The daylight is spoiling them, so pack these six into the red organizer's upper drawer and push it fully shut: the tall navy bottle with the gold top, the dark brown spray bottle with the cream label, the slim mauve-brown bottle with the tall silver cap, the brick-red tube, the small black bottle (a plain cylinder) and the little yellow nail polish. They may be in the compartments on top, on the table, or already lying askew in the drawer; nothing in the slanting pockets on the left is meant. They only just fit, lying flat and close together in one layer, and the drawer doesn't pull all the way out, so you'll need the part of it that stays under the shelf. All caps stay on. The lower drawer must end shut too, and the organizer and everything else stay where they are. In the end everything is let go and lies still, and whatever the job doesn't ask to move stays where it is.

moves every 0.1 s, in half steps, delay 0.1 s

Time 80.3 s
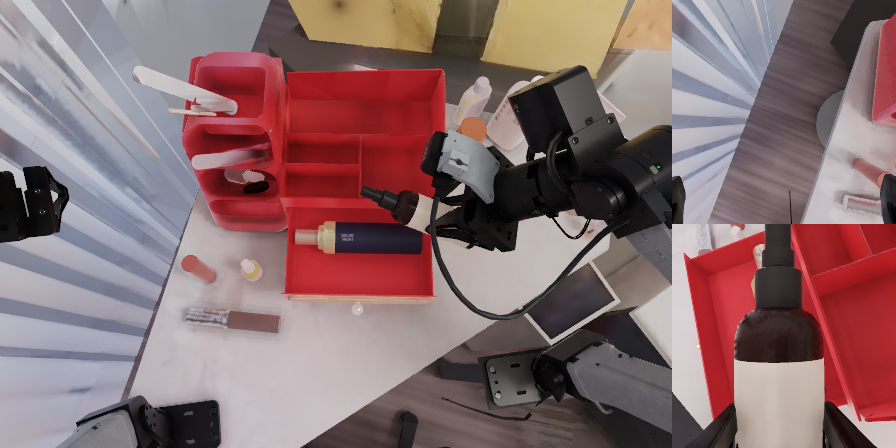C573 R529643293439580502524516596041 L412628295495589546599500512098

R455542461499470488490
R471526478500480494490
R477520482500484496490
R477518482500486498490
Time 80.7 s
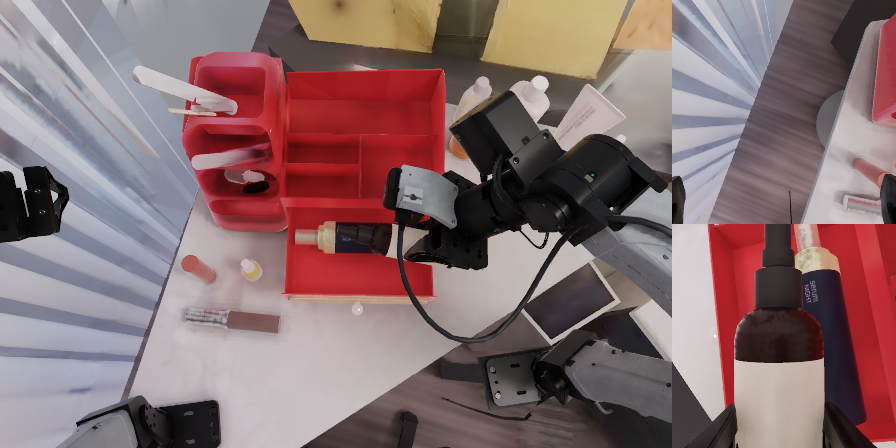C573 R524650288446584493514517598041 L412628295495589546599500512098

R473522478498484498490
R477520482498486498490
R481514487500490498490
R483510489500490500490
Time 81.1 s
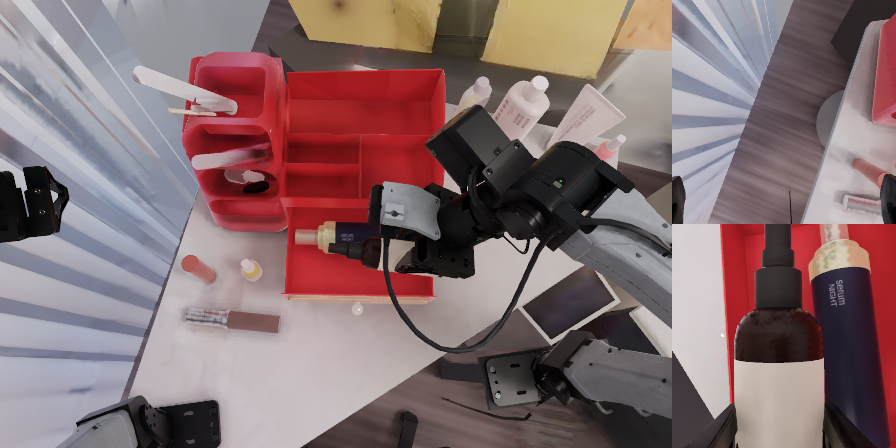C573 R521654284450586488508518598041 L412628295495589546599500512098

R485508489500492502490
R485508491500492502490
R485508491500492500490
R485506491498492500490
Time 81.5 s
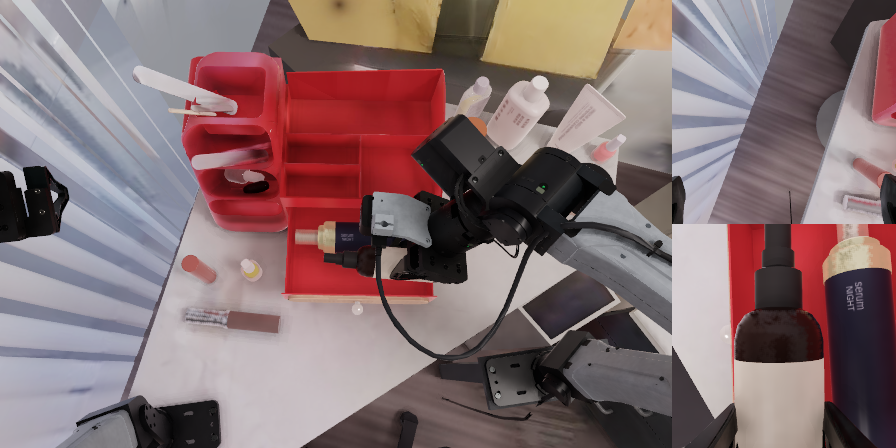C573 R520656282452586486505519598041 L412628295495589546599500512098

R486504493500494502490
R490498497
R492494499
R492492499
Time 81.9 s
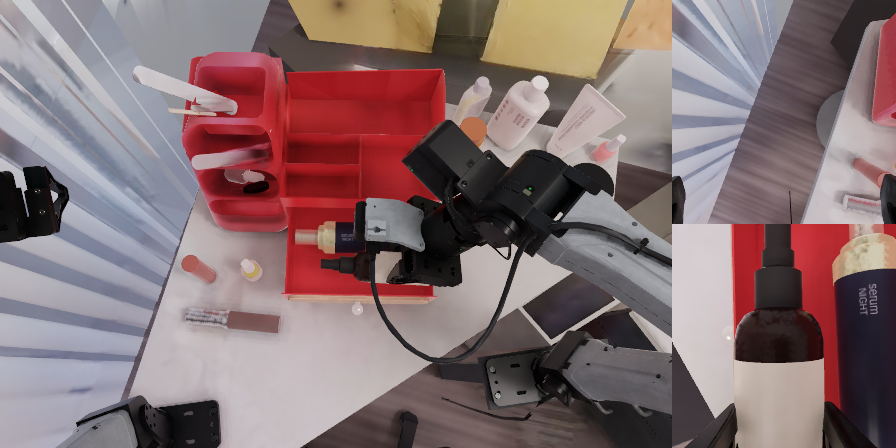C573 R519658282453587485503519598041 L412628295495589546599500512098

R492492499
R492492499
R492492499
R492492499
R492492497
R494492498
R494494498
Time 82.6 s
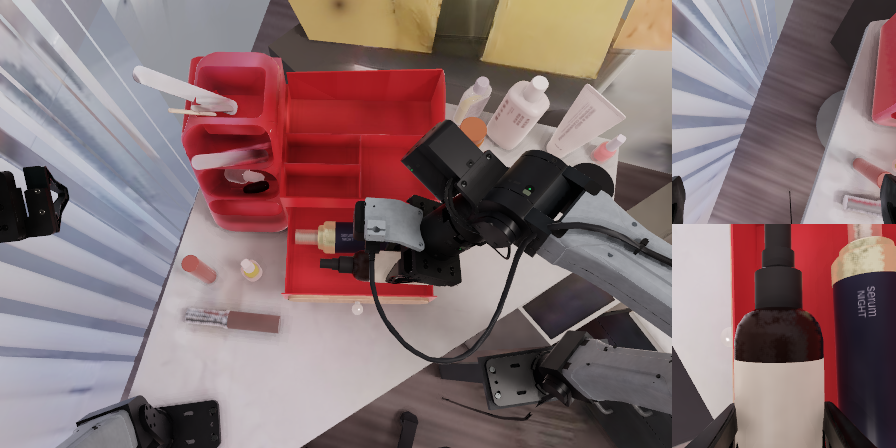C573 R518658282452587485503519598041 L412628295495589546599500512098

R494494498
R494494498
R496494498
R496494498
R496494498
R496494498
R496494498
R496494498
R496494498
R496494500
R498494500
R498496500
R498496502
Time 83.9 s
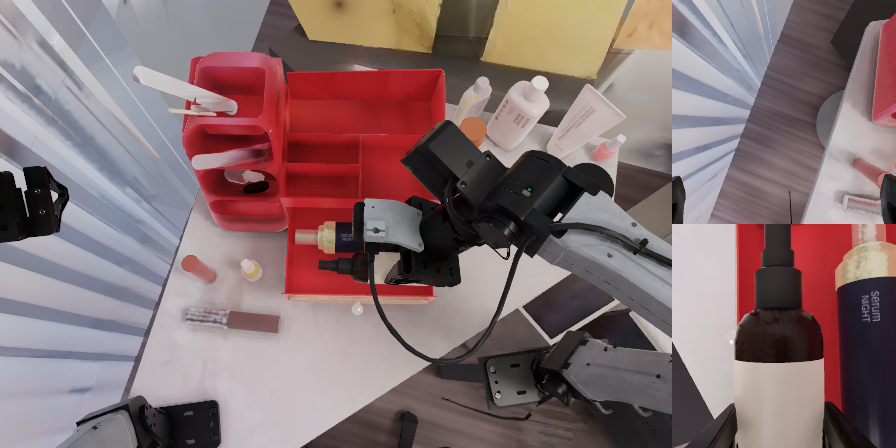C573 R518657281452586484502519598041 L412628295495589546599500512098

R498496502
R498496502
R498496502
R498496502
R492512501500500500490
R484528503500500498490
R490544503503500492490
R504560502505502486490
R513556513517504485490
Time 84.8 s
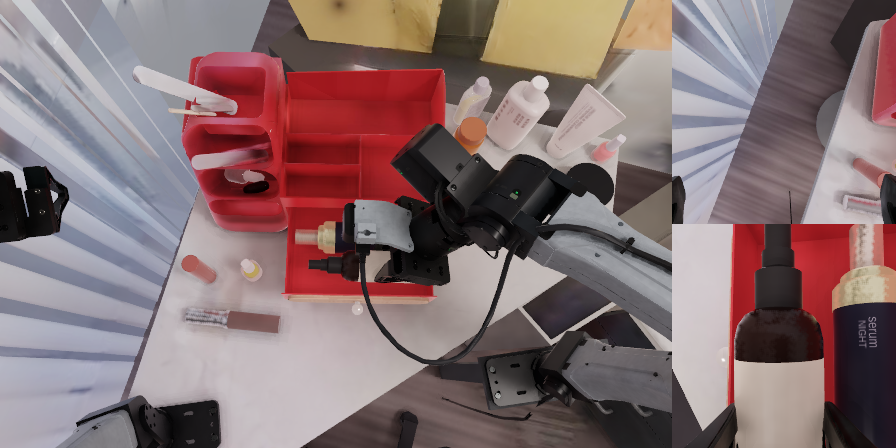C573 R515661282451586486499516599041 L412628295495589546599500512098

R518548523529504484490
R520536531537506485490
R521526538543506487490
R521514542545506491490
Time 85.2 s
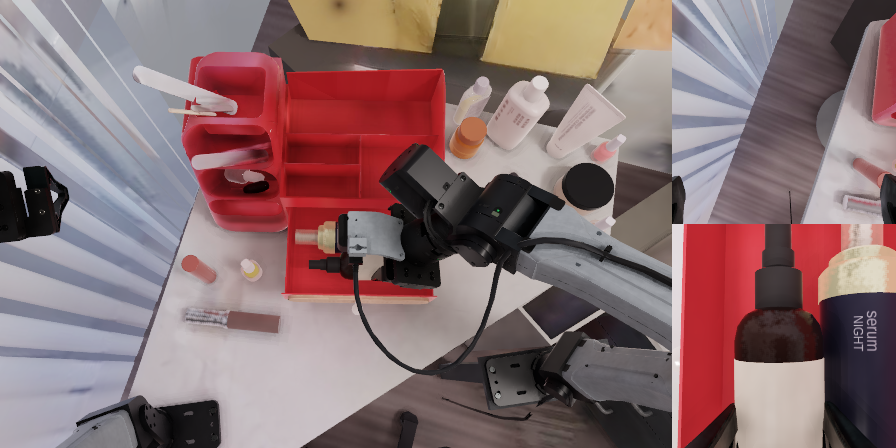C573 R514667285454589499499501600041 L412628295495589546599500512098

R523510540541506491490
R526508536537506491490
R522506528527506492490
R520504525525506492490
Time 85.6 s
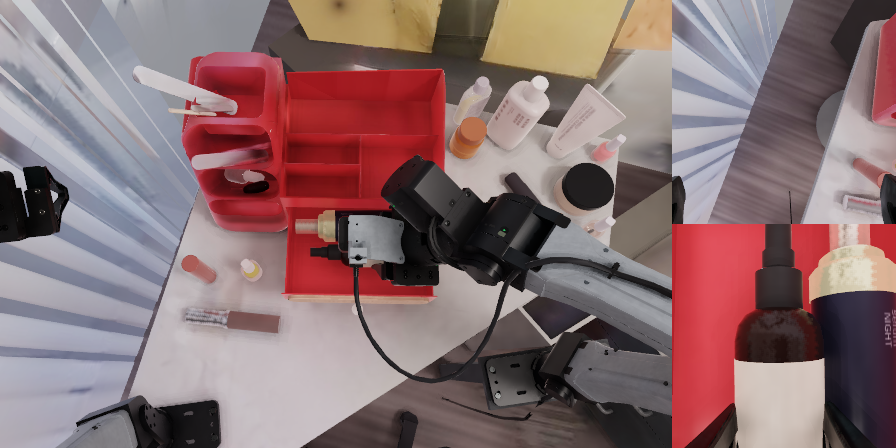C573 R515668290455588514500484599041 L412628295495589546599500512098

R518504525524506494490
R518504527526506494490
R518502527526506494490
R518502523522504494490
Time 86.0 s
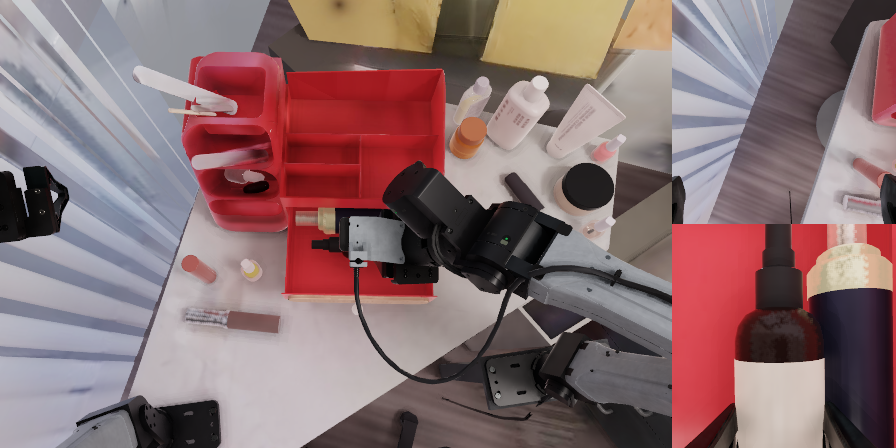C573 R515668292455586523500474597041 L412628295495589546599500512098

R519502517517504493490
R517502511510506495490
R515500509508506495490
R513500509508506497490
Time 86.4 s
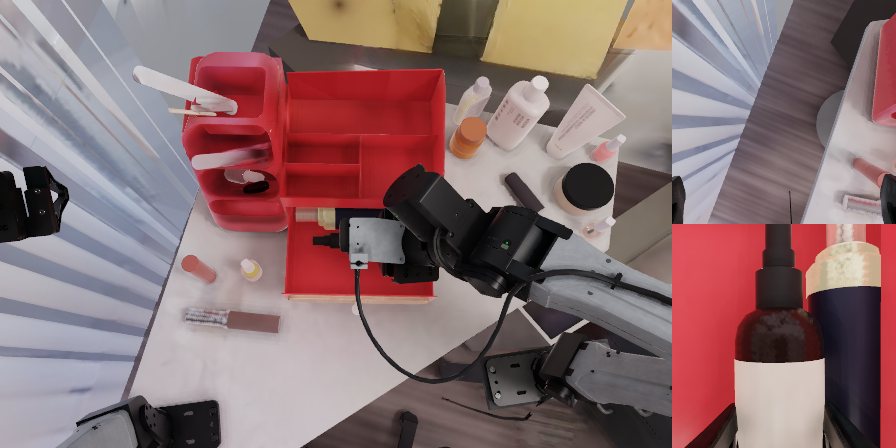C573 R516668293455586525499471596041 L412628295495589546599500512098

R513500509508506497490
R513500509506504496490
R516500507506504496490
R514500507506506496490
R515500509506506496490
R515500509506506496490
R513500509506506496490
R515500509506506496490
R515500509506506496490
R514500507506506496490
R514500507506506496490
R514500507506506496490
R514500507506506496490
R513500509506506496490
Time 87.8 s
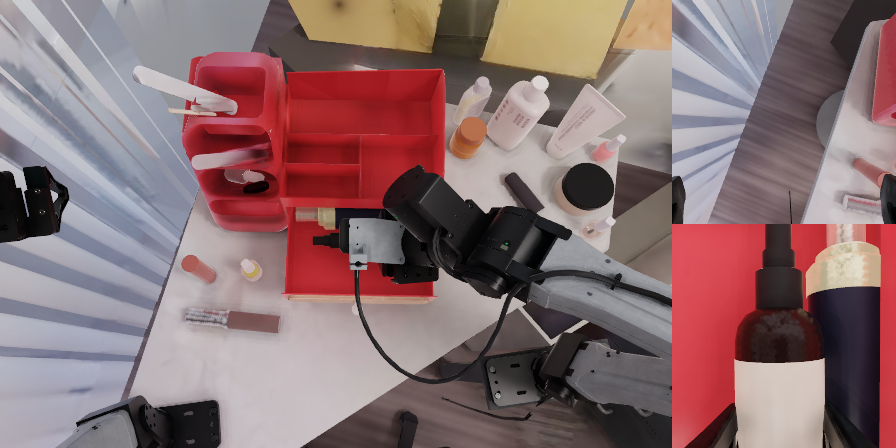C573 R516668293456586526499470595041 L412628295495589546599500512098

R514500507504504498490
R510500505
R508500505
R506500502
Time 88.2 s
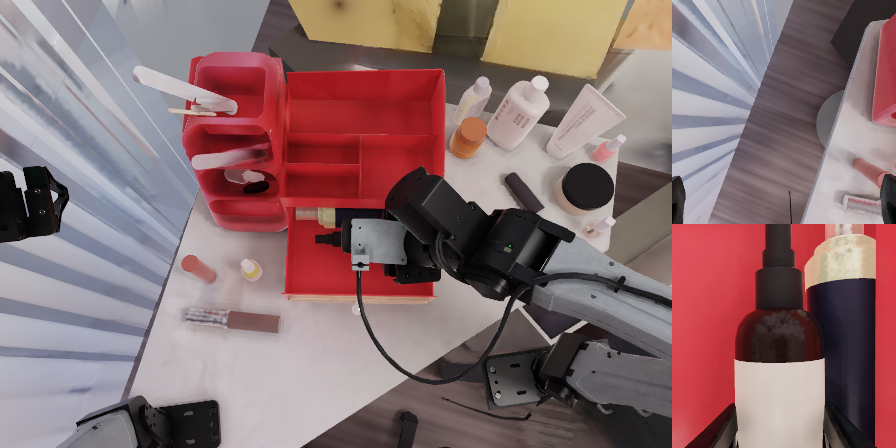C573 R516668294457586528499469595041 L412628295495589546599500512098

R506500502
R506502502
R506502502
R506502502
R504500504
R504500504
R504500502502502498514
R504500502502502498508
R504500502502502500507
R504502504
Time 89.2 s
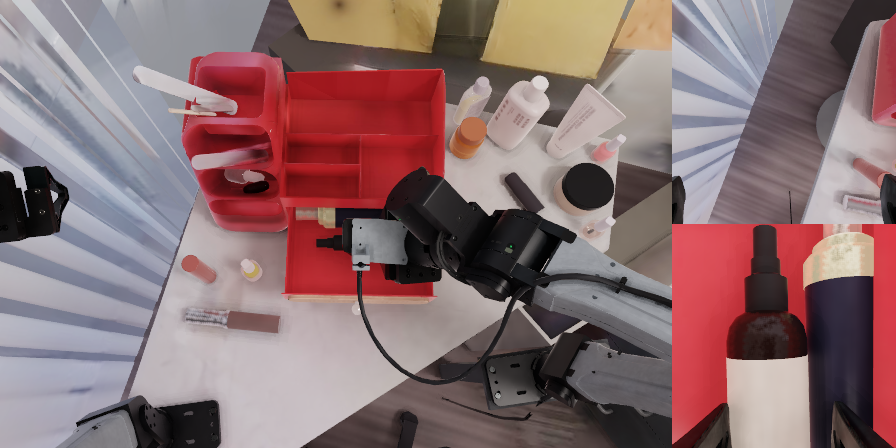C573 R517668294456585529500468595049 L412628295495589546599500512098

R504504502
R506508500
R506508500
R519482491 L512512495496512506500
R531456484 L523524490491526509500
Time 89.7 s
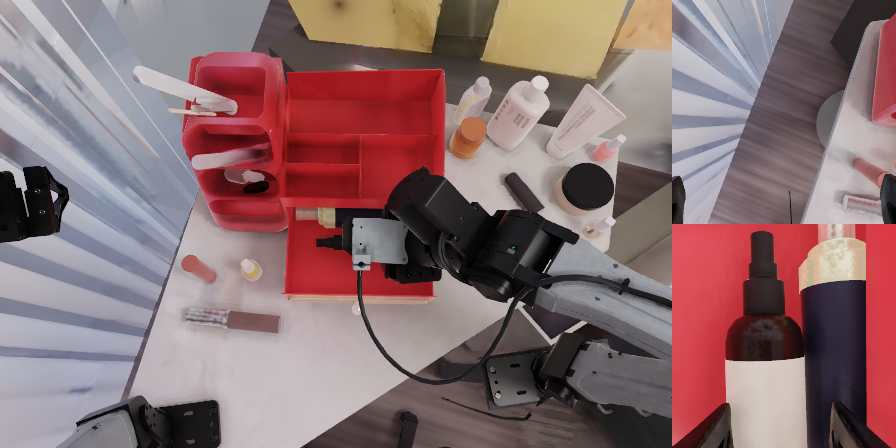C573 R517667294456585529500468595049 L412628295495589546599500512098

R527450486 L525526488489526511500
R520428497502510506500 L527528482489534513500
R526422500496520506500 L532530476487538517500
R520436503496520506500 L524524478489532515500
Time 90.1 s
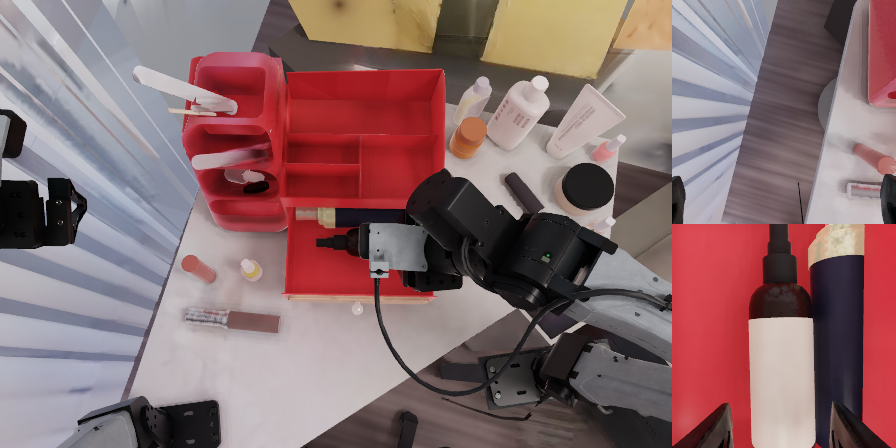C573 R523659289459587527501471596049 L417633294498591542600504496098

R521434513495532512500 L526528474489536515500
R533438516491542509500 L528536470487540517500
R545430519489550511500 L535544462487548519491
R546424525489554513500 L535544460487550519491
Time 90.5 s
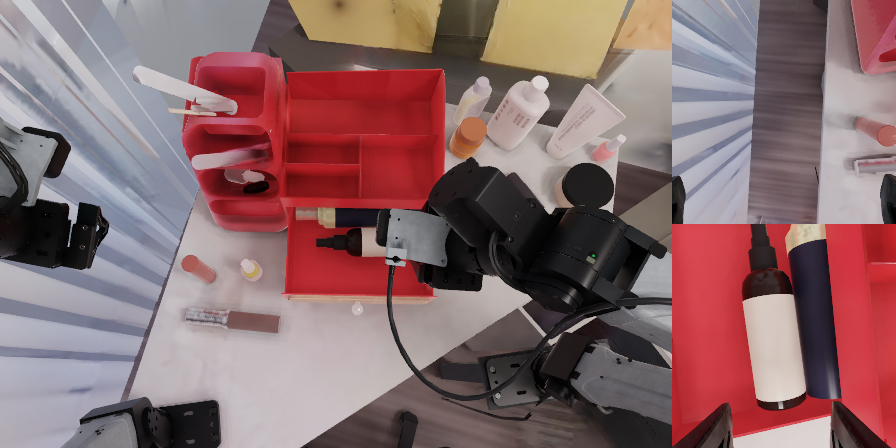C573 R528650290461587530516475595049 L422638290500593535597508477094

R552426528489556511500 L533546458487552519487
R556430530491558511500 L533546460487554517491
R560434534493556510500 L531550460487554517488
R566438539493556510500 L531552460489554515492
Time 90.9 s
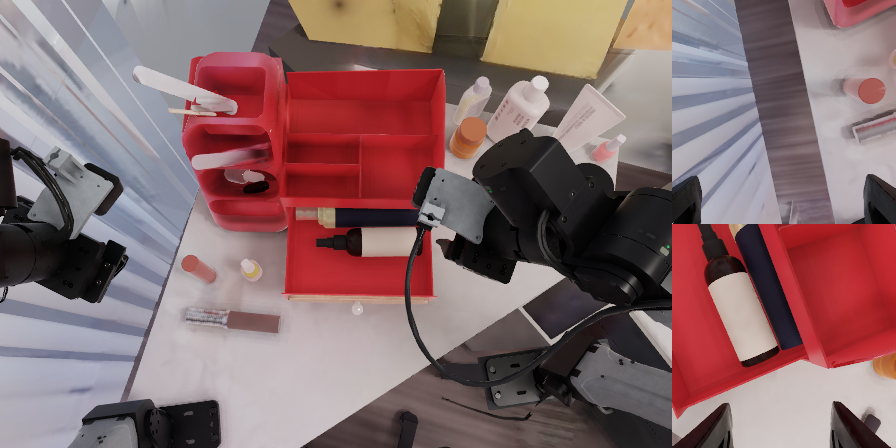C573 R538639293466587535543481588049 L428646284502596528587512452078

R544456531495540508500 L518536471493540512500
R544462533496540506500 L518536473495538512490
R554466536494542504500 L522544471493542512490
R546470535496536504500 L520540473493536510495
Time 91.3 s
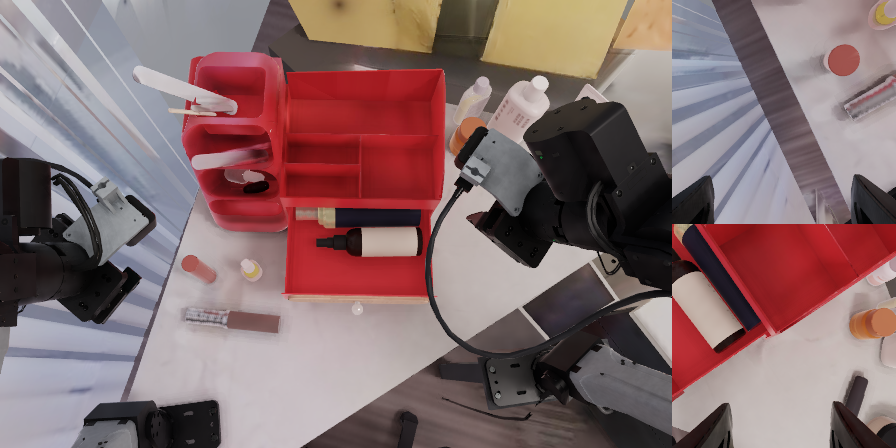C573 R547632298472587540561484577049 L432653279503597523575513435065

R550472537496536504500 L518542475493538508490
R557474540494538504500 L520546475493540508490
R550478537496532504500 L518540475493536508500
R552478538496534504500 L520542477493538508495
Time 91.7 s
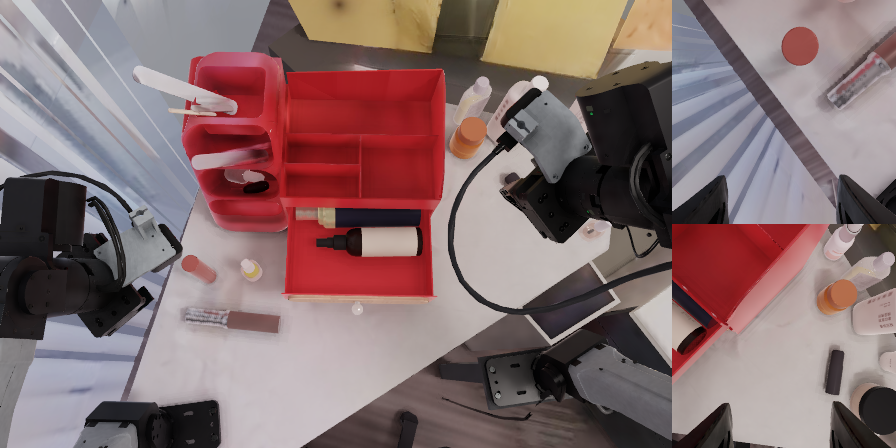C573 R556628304479587545576485564049 L435659275504598518562511422055

R558478538496536506500 L521548479493542508495
R550482536496532506500 L517544479493536508500
R552484534495532508500 L517544479493538508500
R560484534495536510500 L521548481493542508500
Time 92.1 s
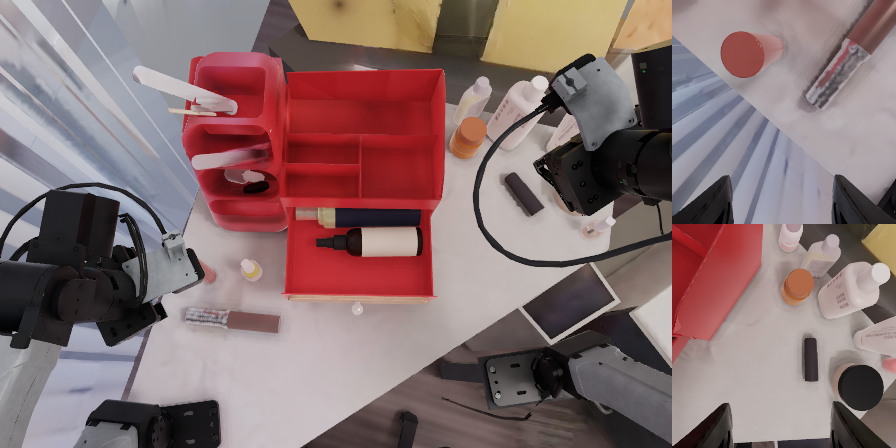C573 R565625309486587547586487550049 L439666273505599514547510412051

R552486530495530510500 L517542483493536508500
R554486528497532512500 L517544483493538508500
R560486526497534512500 L519548485491540507500
R551488524497528512500 L515542483491536507500
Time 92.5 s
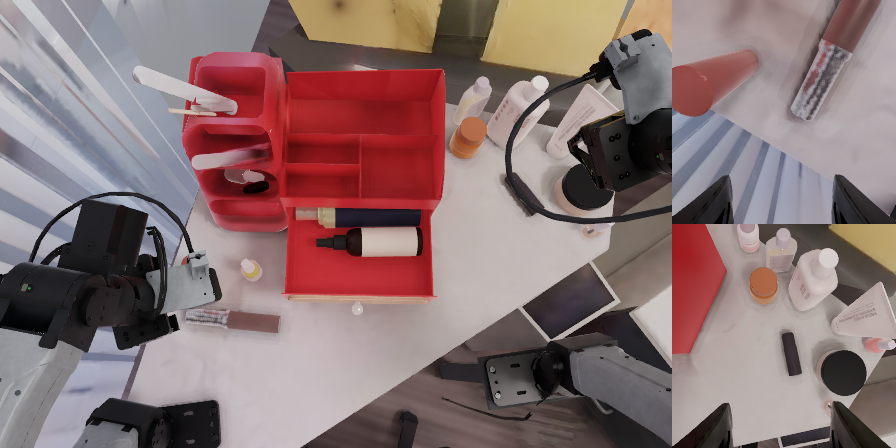C573 R576623314492587549594490532049 L442672271505599511529509405051

R545490519497526512500 L513540485491534507500
R541492517497524512500 L513538489493532508500
R541492515497524512500 L513538487491530509500
R535494514497522510500 L509534487491526509500
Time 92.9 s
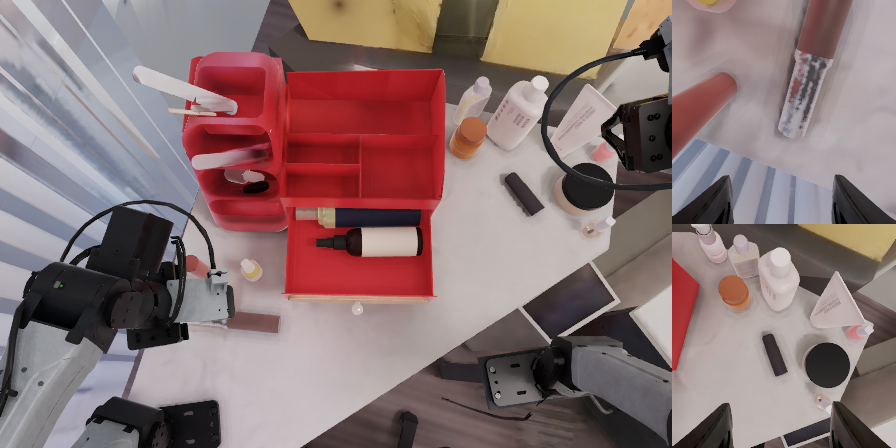C573 R584621316496586550598494519049 L445677270504600507514507401051

R523496512497516508500 L505524490493520508500
R511498509497510508500 L503524490494520506500
R506498506498506506500 L505526490494520506500
R502498504498504506500 L507528488494520506500
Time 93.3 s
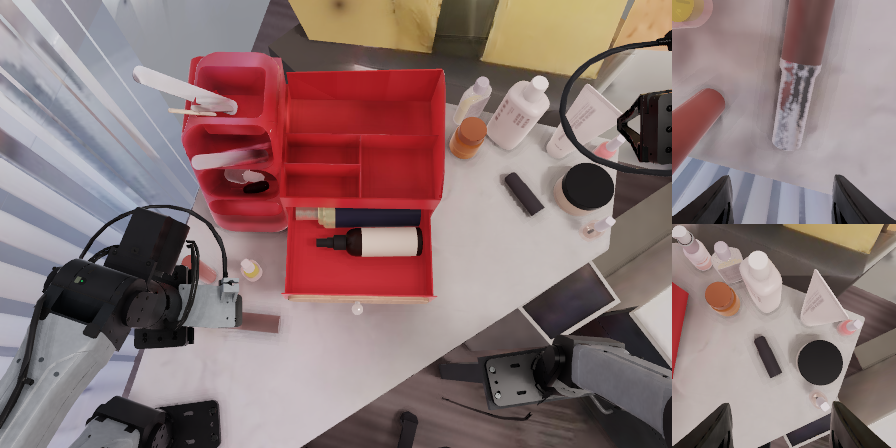C573 R587621317497586551599496514049 L446680269503600505505505400051

R502498504498504504500 L507528488493520508500
R502500504498504504500 L505526488493520508500
R504500506498504504500 L505526488493520508500
R504500506 L503522490496516506500
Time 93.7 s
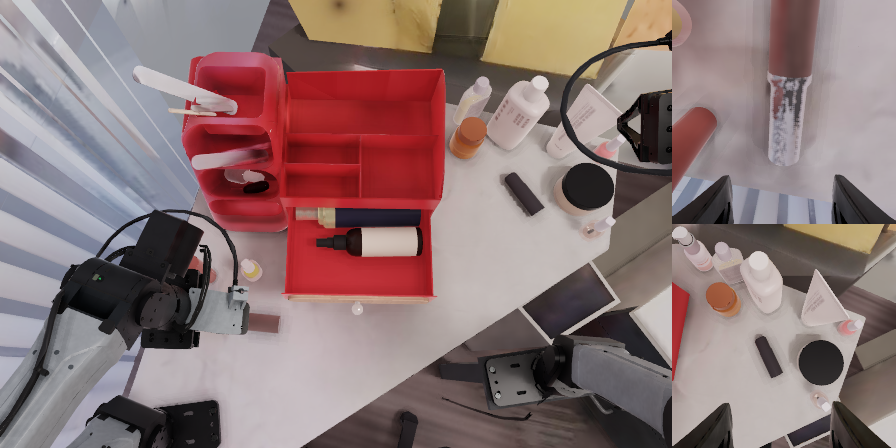C573 R587621317497586551599496514049 L448682269501600503497503400051

R504500504 L499518490496512506500
R504500504 L497514492496508504500
R504500504 L497512492496506504500
R504500504 L497512492496506504500
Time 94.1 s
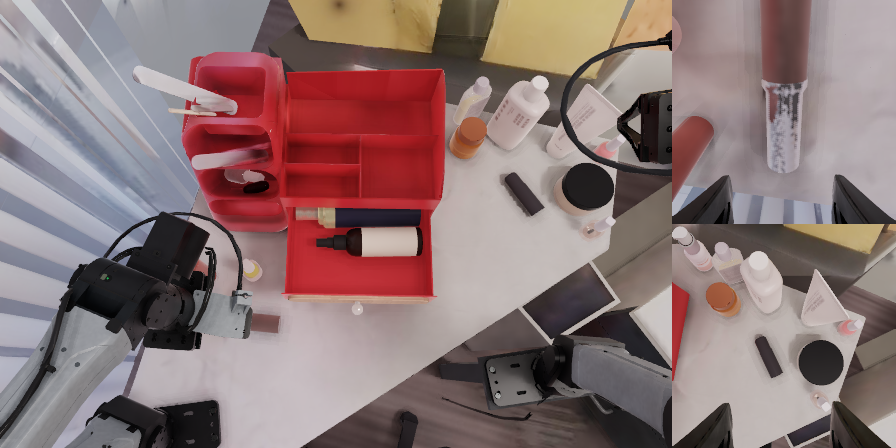C573 R587621317497586551599496514049 L448683269501600503494503400051

R504500504 L497510492496506504500
R502500504 L497510492496506504500
R500500504 L497510492496504504500
L497510492496504504500
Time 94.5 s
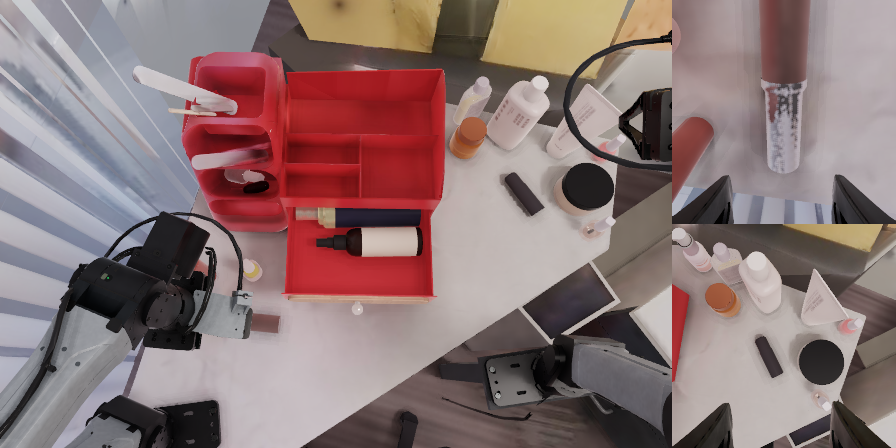C573 R587621317496586550599497512049 L448683269501600503493503400051

L497510492496504504500
L497510492496504504500
L497510492496504504500
L497510492496504504500
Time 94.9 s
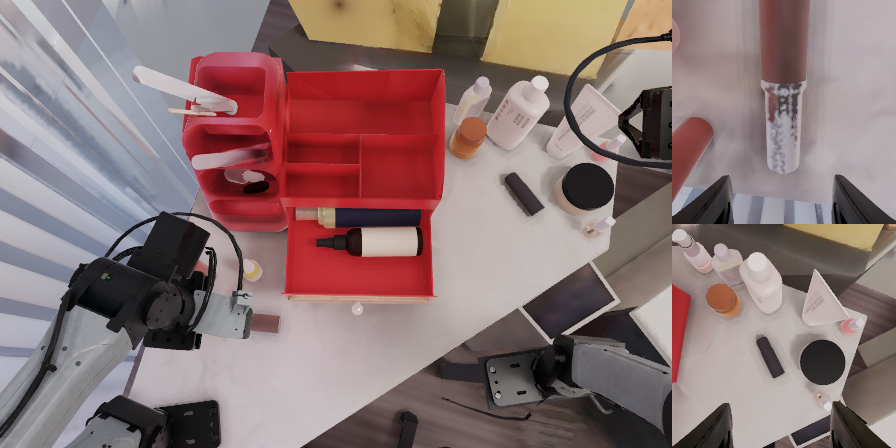C573 R587621317496586550599498512049 L448683269501600503493503400051

L497508492
L498506496
L500504498
hold
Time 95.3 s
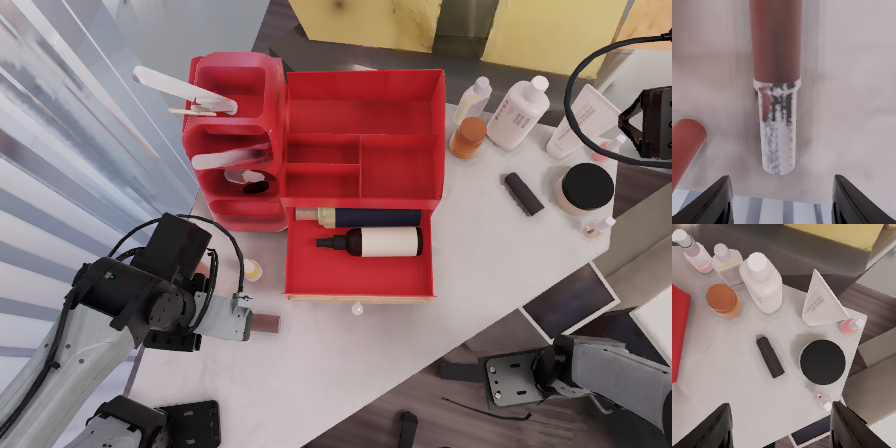C573 R587621317496587550599498512049 L448684268500600501492501400051

hold
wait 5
L504516504
L508532507502498500500
L504528502
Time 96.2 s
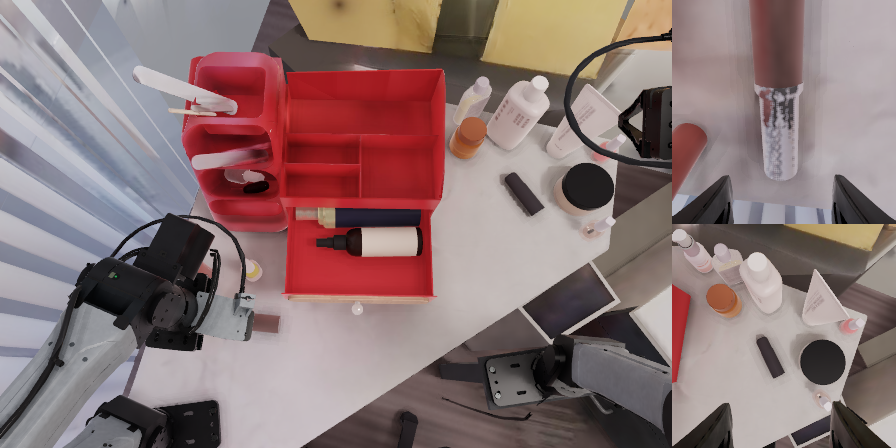C573 R587621317496587550599498512049 L449687269500600502491502400051

L500526498
L502526502
L502528502
L500518498
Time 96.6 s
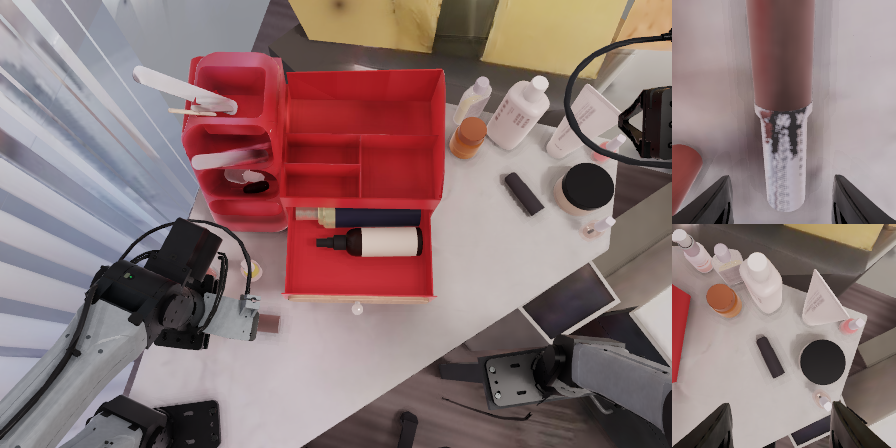C573 R587621317496587550599498512049 L449692269499600502490502401051

L500514498
L500514500
L500518500
L498518500
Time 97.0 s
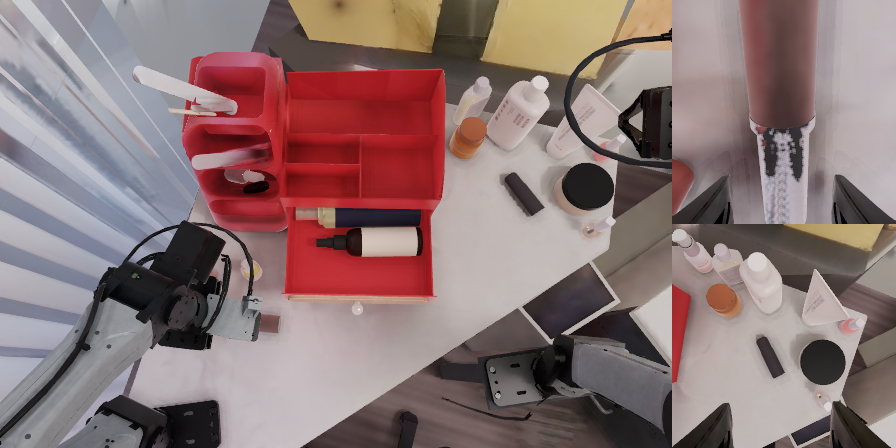C573 R587621317496587550599498512049 L449695269499600502490502401051

L498516500
L498514500
L498508500
hold
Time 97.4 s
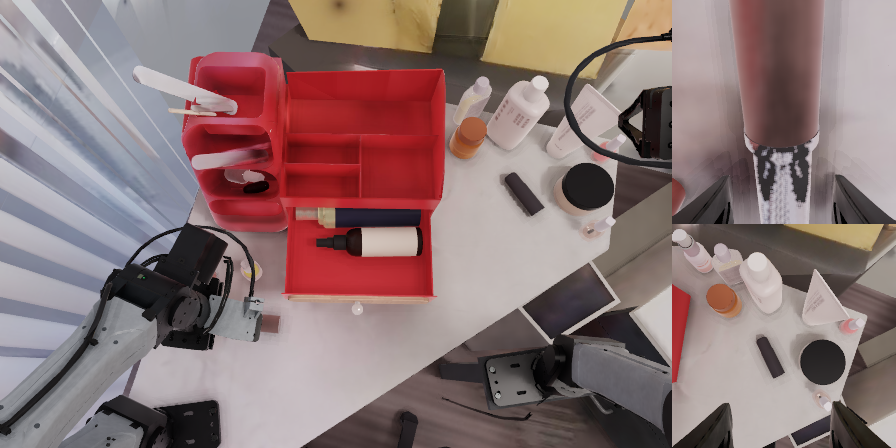C573 R587621317496587550599498512049 L449697269499600502490502400051

hold
hold
L498500500500494498493
L500500500500496498493
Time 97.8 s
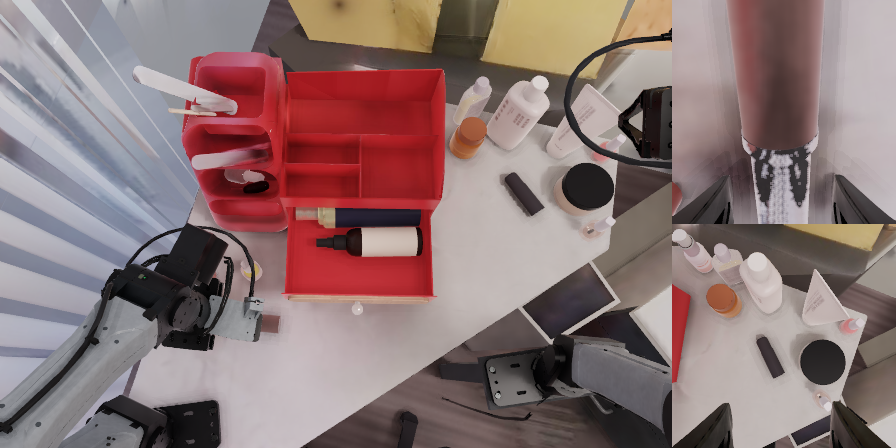C573 R587621317496587550599498512049 L449697269499600502491502400047

L500500500500498500486
L502498500500498498486
L500498502500498498486
L500498502500498498486
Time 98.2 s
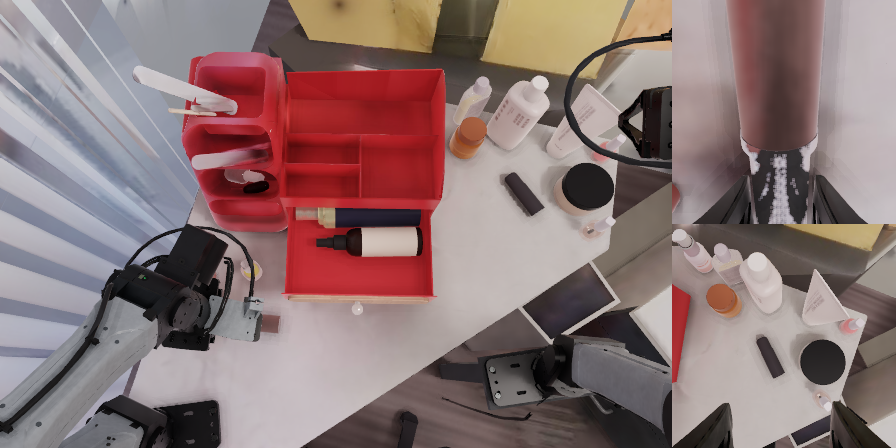C573 R587621317496587550599498512049 L449697269499600502491501400028

L502498500500498498486
L502498500500498498486
L502498500500498498493
L500498500500498498493
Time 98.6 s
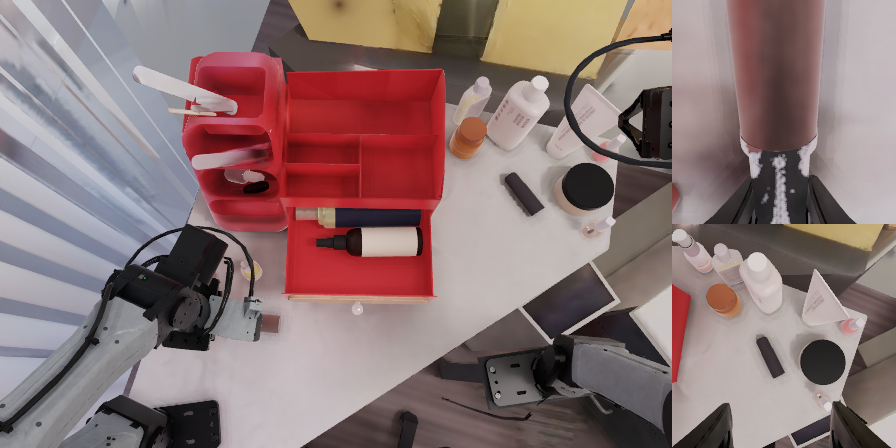C573 R587621317496587550599498512049 L449697269499600502492501400026

L500460502500498498493
L502420502
L507384513506500496490
L516364535517500491490
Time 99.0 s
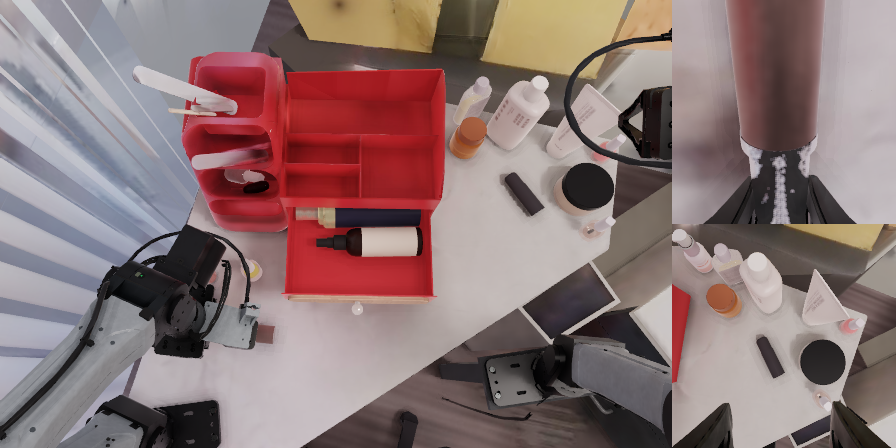C573 R587621317496587550599498512049 L448690265496600495492494400026

L511362541518498497490
L505364538516496503490
L500364556523494518490
L495368570526492530490
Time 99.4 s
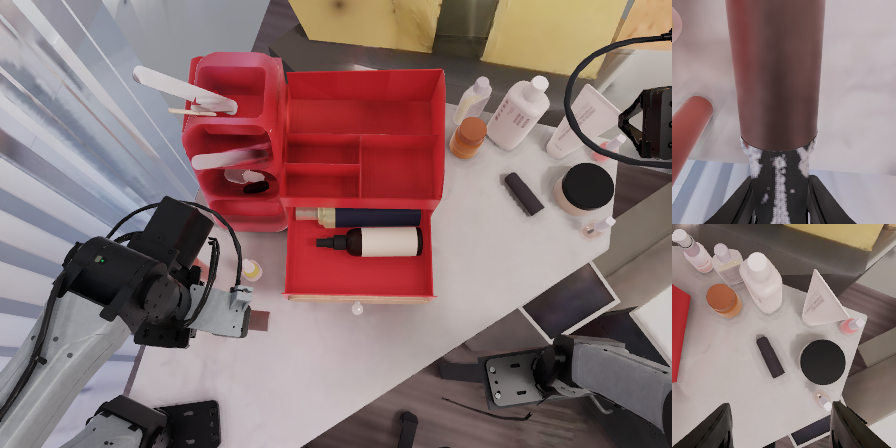C573 R587621317496587550599498512049 L448669269493600499493498400026

L506374585534494534490
L514374593538494533490
L532398584539494523490
L547422573533494512490
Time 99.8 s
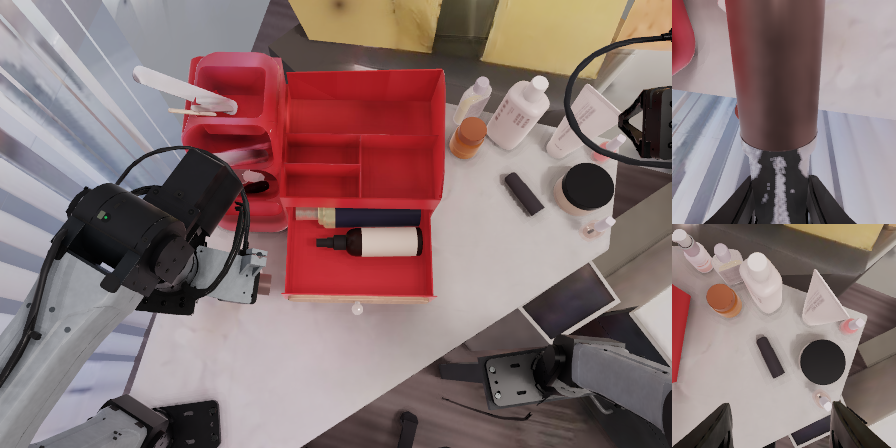C573 R587621317496587550599498512049 L452652282477596512492511401026

L556440558528496506490
L539454541522496504490
L548468529518496499490
L560476524516496495490
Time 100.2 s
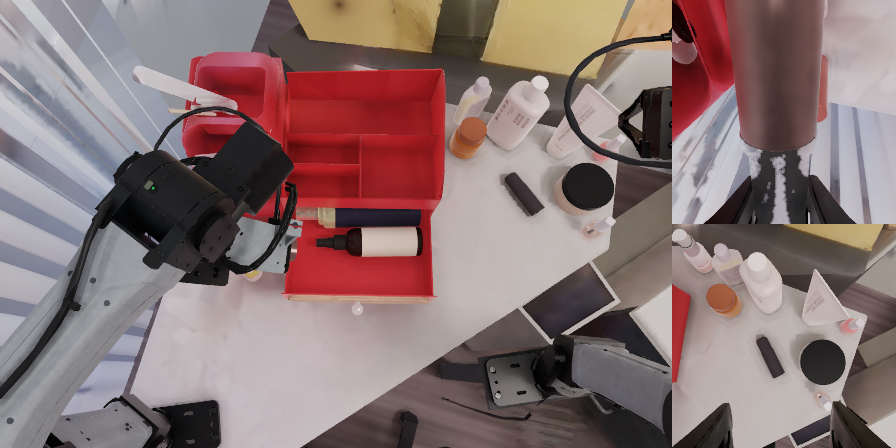C573 R587621317496587550599498512049 L460647289473594520491518402026

L580482526515498491490
L563484520513496493490
L563490512513494491490
L572494507513494489490
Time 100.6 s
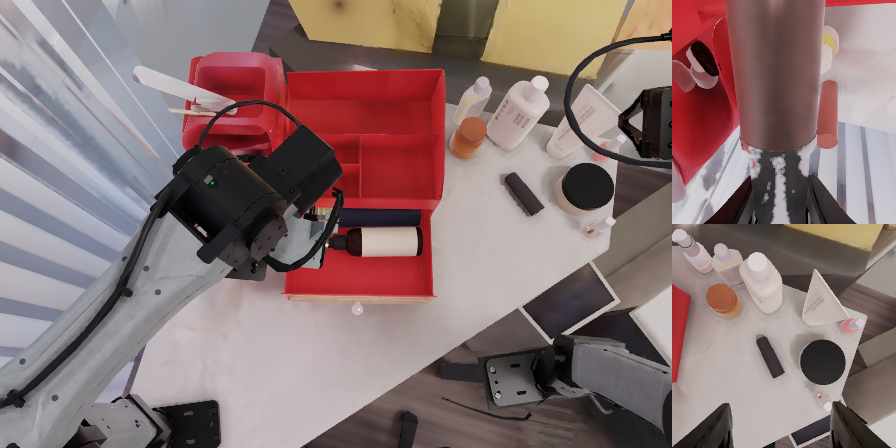C573 R587621317496587550599498512049 L470648290474594523490521403026

L588498506511494487490
L568496507509494489490
L566500501509492489490
L573504491507492486490
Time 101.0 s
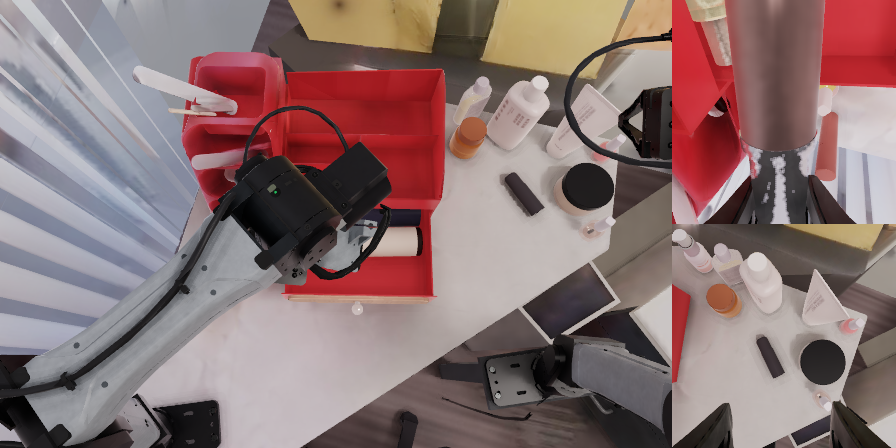C573 R587621317496587550599498512049 L481651290475594524492523403026

L585508488507492484490
L569506491505492486490
L557502490505492488490
L551498487505492486490
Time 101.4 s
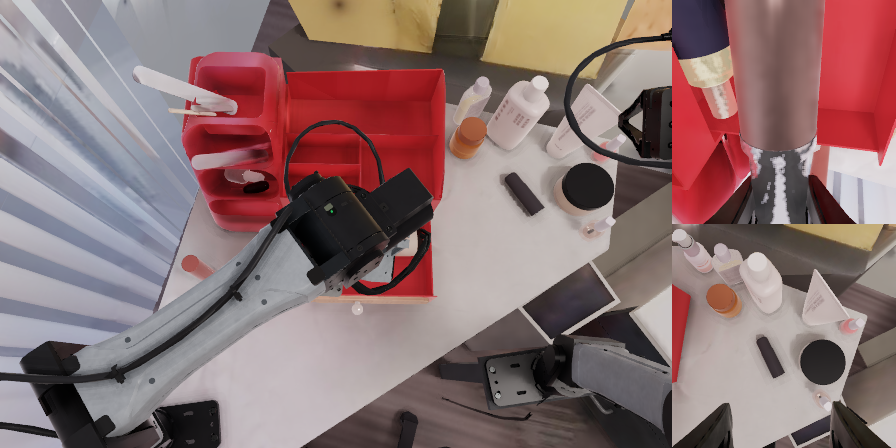C573 R587621317496587550599498512049 L491655287476594525493524403026

L551498487505494486490
L547498489503494488490
L541496493501494490490
L536494494503496488490
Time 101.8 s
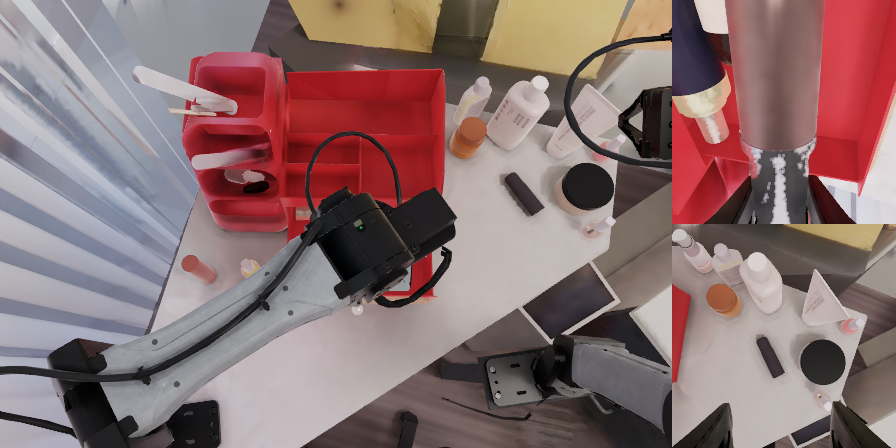C573 R587621317496587550599498512049 L496658285477594526495525403026

L532492494503496490490
L531490492503498490490
L530492494501498490490
L530492494501498490490
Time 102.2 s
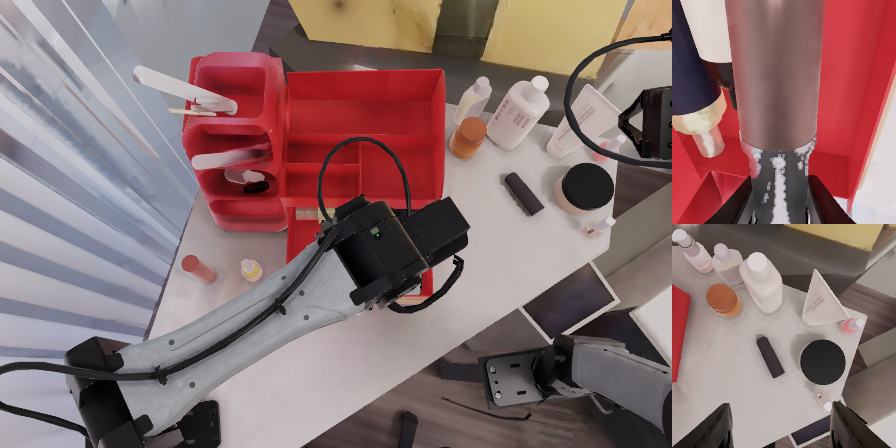C573 R587621317496587550599498512049 L499659284478594525496525403026

L526490498501498490490
L522486500503498490490
L520484501503498490490
L520484501503498490490
